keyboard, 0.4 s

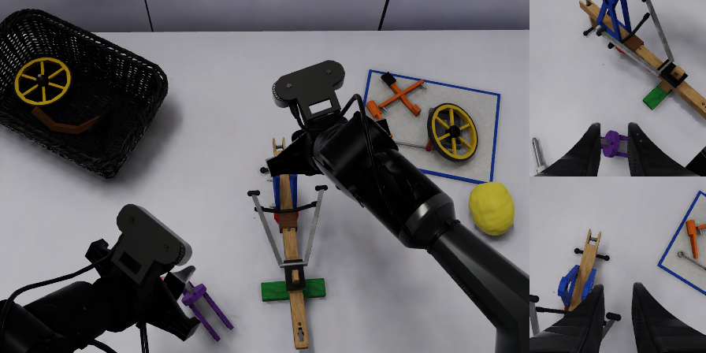R 66 727 368, -8 85 52, 94 -10 32, 18. L -102 731 205, 41 76 50, 78 0 -63, 18. Camera 931, 0 92 40, 100 0 0

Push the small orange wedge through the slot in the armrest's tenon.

R> d40 f14 w30 k3 l3 x1
